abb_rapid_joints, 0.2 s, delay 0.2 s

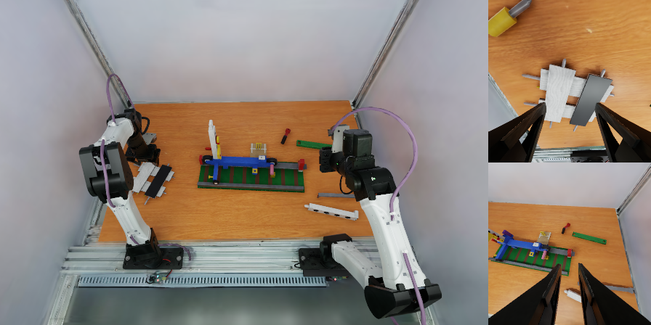R joints 8 51 64 -52 1 1, 267 -268 285, 76 10 -65, 12 -99 -1, 23. L joints 12 112 87 -65 0 17, 358 377 73, -2 0 -100, -10 -99 0, 70. Camera -173 -9 944, 52 0 -85, 0 -100 0
T_ROB_R: MoveAbsJ [8.3,51.1,63.9,-52.4,0.9,1.4], vmax, fine, tool0;
T_ROB_R: g_MoveTo 23.0;
T_ROB_L: MoveAbsJ [11.6,112.4,87.0,-65.2,-0.1,17.3], vmax, fine, tool0;
T_ROB_L: g_MoveTo 70.4;

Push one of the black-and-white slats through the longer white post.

T_ROB_R: MoveAbsJ [7.7,50.1,62.0,-51.8,0.0,0.3], vmax, fine, tool0;
T_ROB_R: g_MoveTo 23.2;
T_ROB_L: MoveAbsJ [12.7,118.7,92.8,-73.3,-5.9,27.2], vmax, fine, tool0;
T_ROB_L: g_MoveTo 70.9;
